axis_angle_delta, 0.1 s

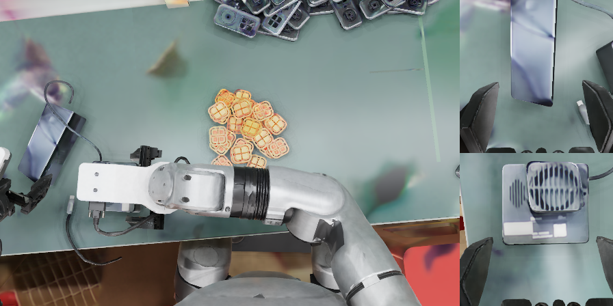R 183 191 67, 2 57 -82, 100 -5 0, 83. L 207 348 90, 58 -22 -79, -36 -93 0, 68. Camera 150 1 849, 11 6 -99, 1 -100 -5

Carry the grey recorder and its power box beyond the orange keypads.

right position: 0.2 0.1 -0.2; rotation: -0.14 -0.98 -0.12 0.5; gripper: 8.4
left position: 0.6 0.7 -0.1; rotation: -0.31 -0.34 -0.89 1.9; gripper: 7.6
